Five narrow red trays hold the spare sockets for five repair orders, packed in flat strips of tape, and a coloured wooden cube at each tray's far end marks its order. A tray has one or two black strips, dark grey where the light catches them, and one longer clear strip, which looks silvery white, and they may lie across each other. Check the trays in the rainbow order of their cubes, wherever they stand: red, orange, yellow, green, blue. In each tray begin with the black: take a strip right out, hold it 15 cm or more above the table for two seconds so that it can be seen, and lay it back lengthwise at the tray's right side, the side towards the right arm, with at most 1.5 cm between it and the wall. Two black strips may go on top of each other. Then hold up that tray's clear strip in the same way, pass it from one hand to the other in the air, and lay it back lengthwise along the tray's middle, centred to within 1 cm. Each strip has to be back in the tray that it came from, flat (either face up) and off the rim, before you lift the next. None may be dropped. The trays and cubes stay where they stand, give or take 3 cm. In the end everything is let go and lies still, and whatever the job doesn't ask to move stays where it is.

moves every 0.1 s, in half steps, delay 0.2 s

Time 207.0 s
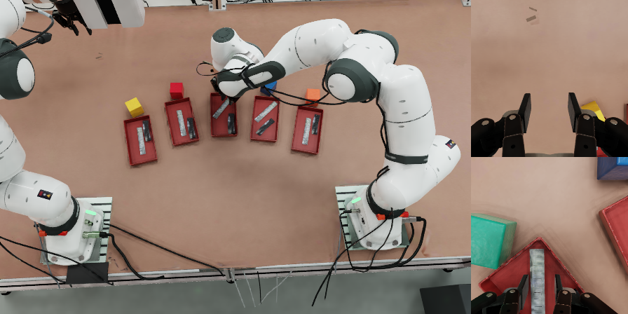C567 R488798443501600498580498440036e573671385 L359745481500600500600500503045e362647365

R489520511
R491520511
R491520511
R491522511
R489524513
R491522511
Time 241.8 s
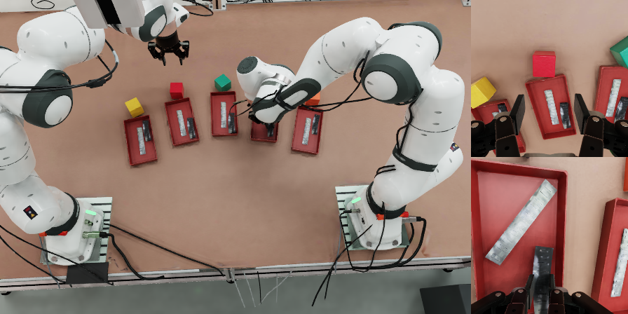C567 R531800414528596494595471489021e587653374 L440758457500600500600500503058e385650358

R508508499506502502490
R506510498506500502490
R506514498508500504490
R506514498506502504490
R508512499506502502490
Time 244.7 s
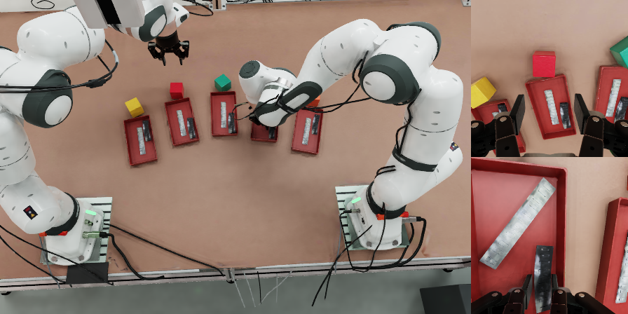C567 R532802415527596496595472488027e586653374 L440758457500600500600500503058e385650358

R498400502505534512500
R501396508505542514500
R510420529505548516509
R517446547505550516509
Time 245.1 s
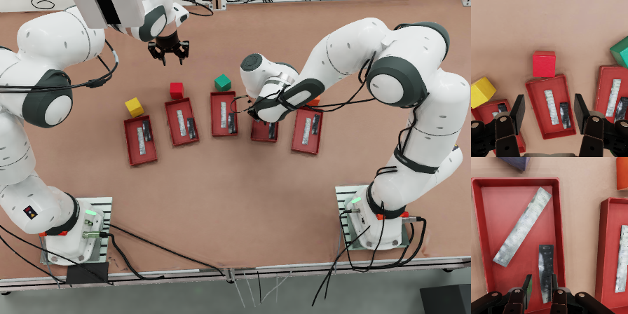C567 R529793417521598497594479475027e590649370 L440758457500600500600500503058e385650358

R518476561505550516508
R514498569505550518500
R510510569505550520500
R504514568505550522500
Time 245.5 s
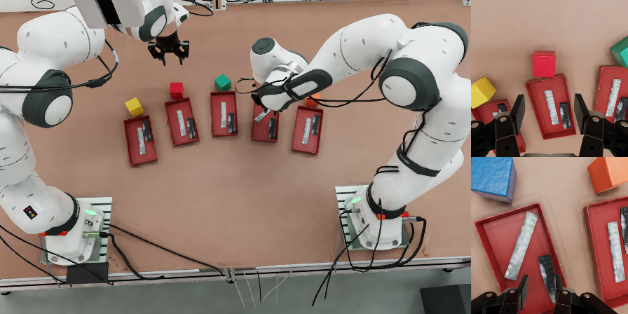C567 R531787424514599497588486454036e594646367 L440758457500600500600500503058e385650358

R498516560503544520500
R497518552501538516500
R492514532499526512500
R489508517498516508500
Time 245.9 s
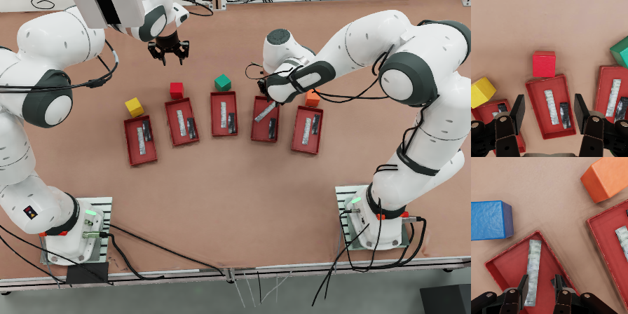C567 R533788435505600500576496435036e595647369 L440758457500600500600500503058e385650358

R486502507496508506500
R486500503496506506500
R486498503496504504500
R486498503496504504500
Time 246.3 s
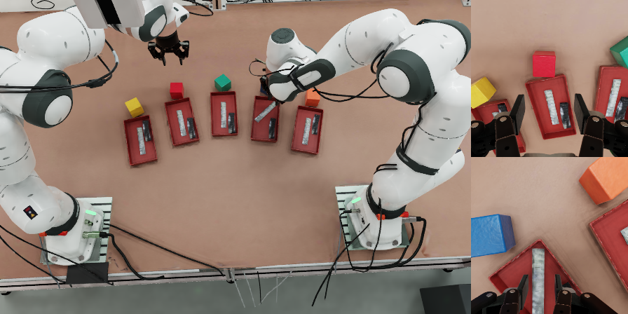C567 R534790437503600501571499430036e595648371 L440758457500600500600500503058e385650358

R488498505
R490500503
R494502502
hold
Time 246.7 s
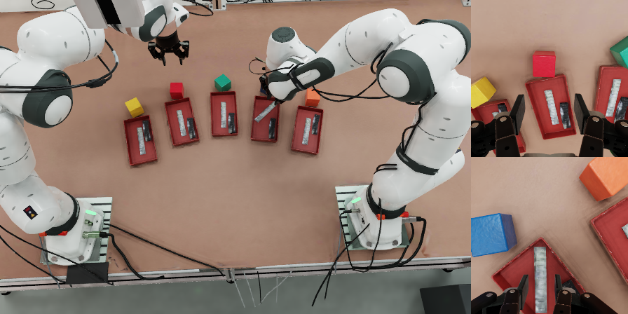C567 R533790437501600500569499428036e595648371 L440758457500600500600500503058e385650358

hold
hold
R504498498
R502496498
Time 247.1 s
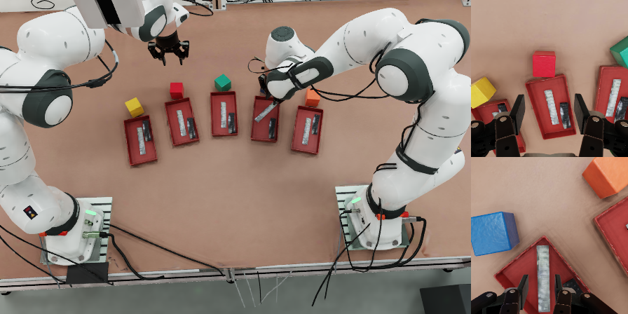C567 R532790438501600500569499428036e595648372 L440758457500600500600500503058e385650358

hold
hold
hold
hold
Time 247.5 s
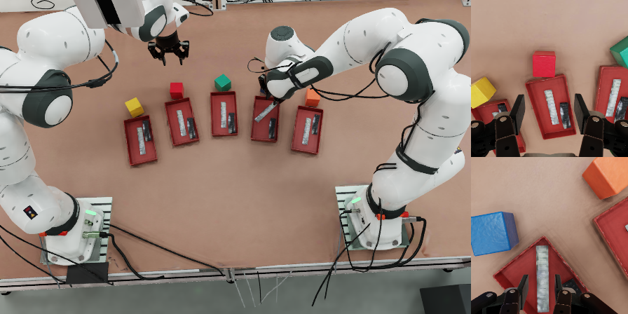C567 R532790438501600499570499428036e595648372 L440758457500600500600500503058e385650358

R500514502
R498530502500498500500
R496546504
R496556506
R491556511
R493550516
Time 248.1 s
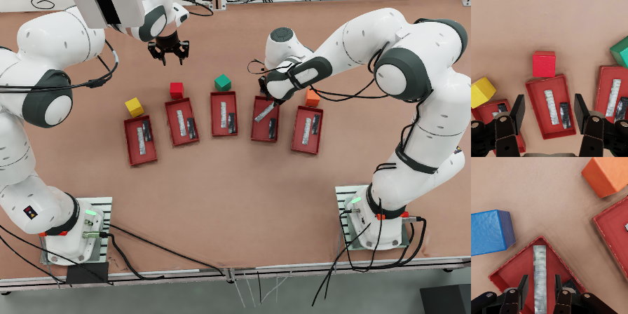C567 R532793437501600497570497428036e594649373 L440758457500600500600500503058e385650358

R495542518506496500500
R497530518506496500500
R499520516506496498500
R499514514508496499500
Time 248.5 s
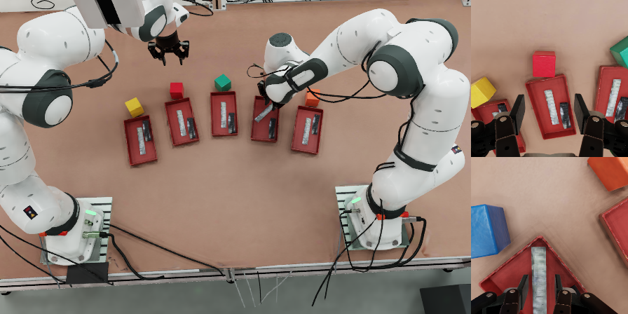C567 R532799436501600496570496428036e592652377 L440758457500600500600500503058e385650358

R499510514508496499500
R499508512508496499500
R499508512508498499500
R499508512508498499500
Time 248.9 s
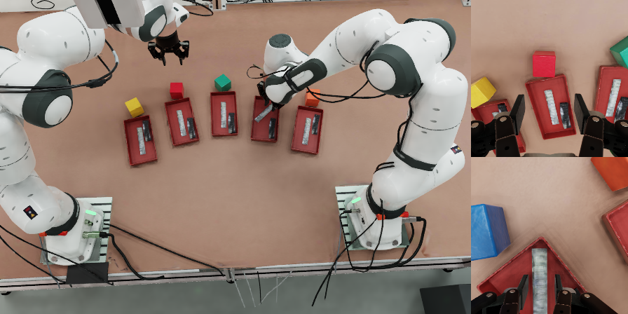C567 R531800437501600496570496429036e592653378 L440758457500600500600500503058e385650358

R499514510
R498518506
R500520500
R500520498
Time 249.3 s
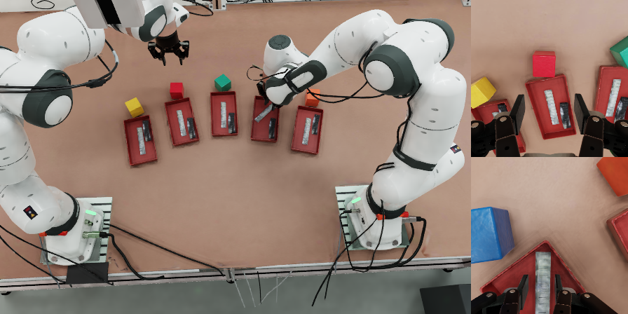C567 R531801438501600498572498430036e591653378 L440758457500600500600500503058e385650358

R502514500
R500508500
hold
hold
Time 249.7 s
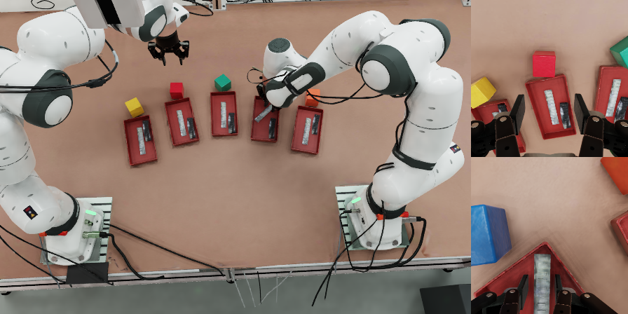C567 R531804438501600499572498431036e590655379 L440758457500600500600500503058e385650358

hold
R500502500500504500464 L513498487504502498500
R500500500500502500464 L526498472508506499500
R502500500500502500466 L549498449516510497500
R504502498500500500481 L565498426524514496500
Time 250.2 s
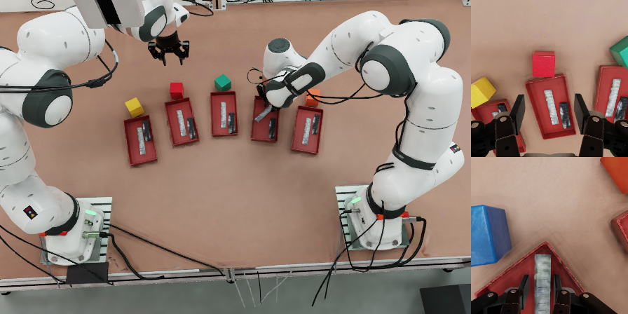C567 R531803438501600499571499430019e590655379 L441758457500600500600500502058e385649357

R504502498500500500481 L578498403532518496500
R504502498500500500481 L585496385536520494500
R504484498 L588494375536520494500
R504464498 L588494373537522492500
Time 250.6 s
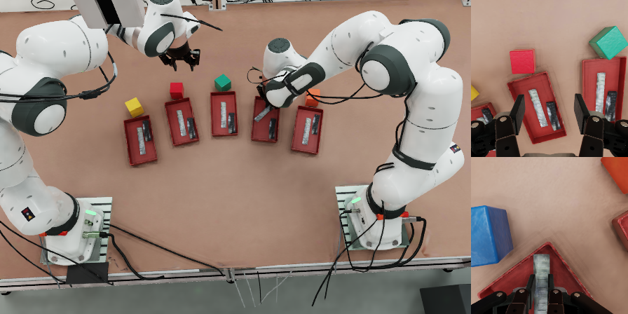C567 R531803438501600499571499430019e590655379 L454758447503599514600497493058e385646350

R504422498500492500490 L586492377537522492500
R504380496500484500490 L588494381537522492500
R503338490500470500490 L587494383537522492500
R503312482498460502490 L591494384537522490500
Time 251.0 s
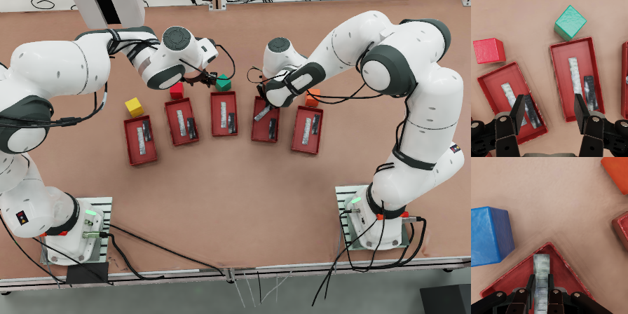C567 R531801439501600500572499430019e591653378 L468757432508595530598497483058e383643342

R498310462498456504490 L593494386537524490500
R495318446498454504490 L595494386535524490500
R494350435498460502490 L601494394535524490500
R496380432496464502490 L606494400535524490500
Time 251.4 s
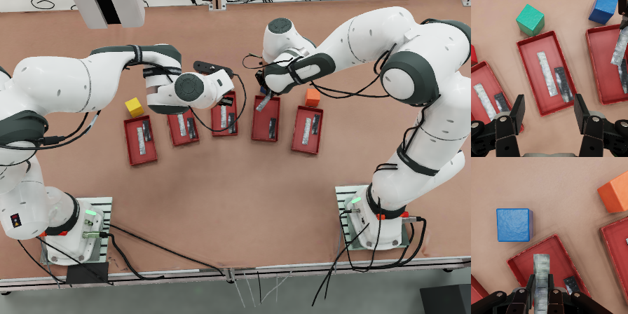C567 R529779439501600501582500443019e597646367 L483757415516587547596498471058e383642337

R504424444496476502490 L621502431524516494500
R509456458496484502490 L635508460514508497500
R512478471494490504490 L636518509510502501500
R512486475494494504490 L632530540506500500500
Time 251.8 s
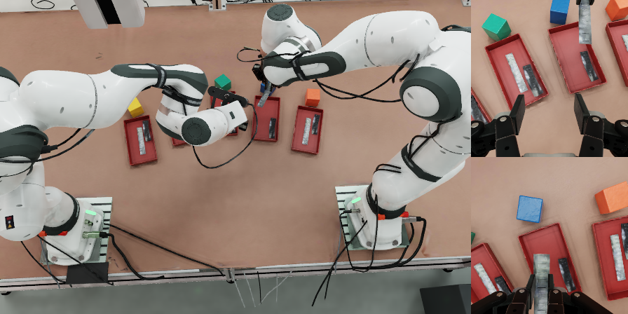C567 R527763434501600503590500456019e601640357 L497755399526579556592499460058e387642334

R509486477494494504490 L606540561
R509484481496494504490 L586544570
R509482483496496502490 L564538570
R509482487 L552530567
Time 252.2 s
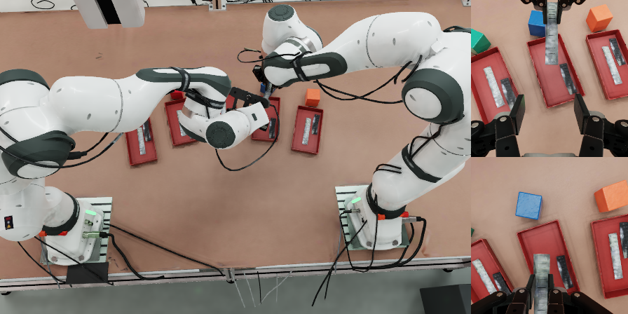C567 R527763432501600501591500458019e602640355 L513755402527576558591499459058e397648335

R507488490 L543524557
R502494494 L539522547
L536524538
R498504500 L534524532
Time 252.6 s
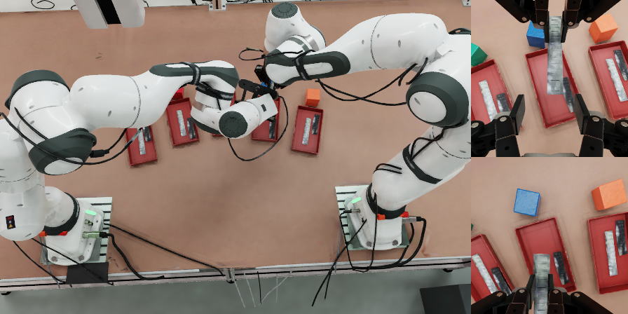C567 R529761430500600500591500459019e603639353 L518758411526576559592500460058e404653339

R498504504 L532524526
R496504504 L531524524
R496504504 L527524516
R496504504 L525522510
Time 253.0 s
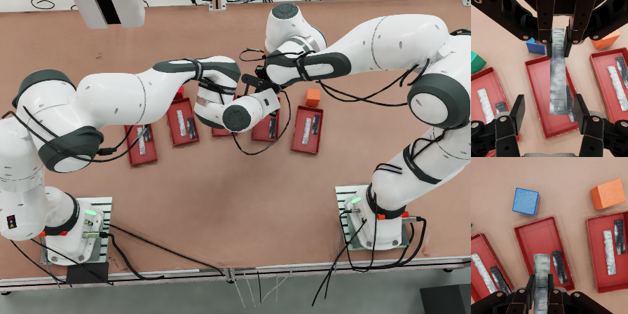C567 R529760430500600500591500459019e603639352 L520758416525576560592500461058e406655340

R496504504 L522522503
R496504504 L520520501
R496504504 L518520501
R496504504 L518518501
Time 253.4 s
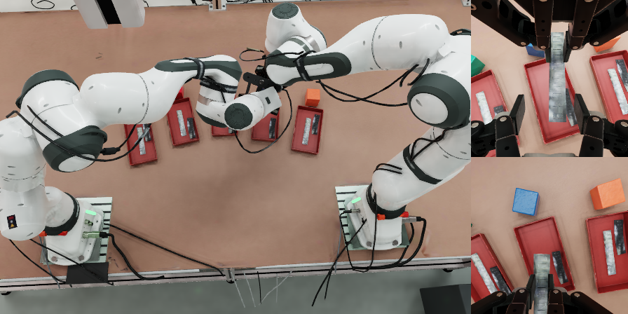C567 R529760430500600500591500459019e603639352 L521759417526576560592500460058e407656341

R496504504 L516518503
R496504504 L512514503
R496504504 L508508502
R496502504
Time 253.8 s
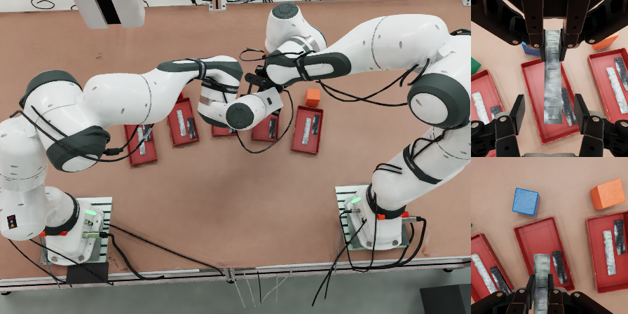C567 R529761430500600500591500459019e603639352 L523761417526577559591500459058e409658342

R496500504 L500496500
R496498506 L496494498
R496498504 L496494498
R498500504 L494496498
